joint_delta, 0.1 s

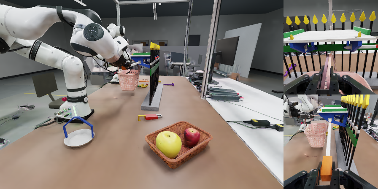R joints 38 -61 -68 -151 9 109 -99, 334 -511 356, 5 89 -46, 100 -4 3, 25. L joints -94 4 -6 -131 78 93 -134, 200 33 352, 98 -1 -21, -2 -100 -2, 16. Camera 556 -1301 454, -14 94 -32, 99 14 0

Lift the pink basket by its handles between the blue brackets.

R500500500500500500500476 L509461508453528537484484
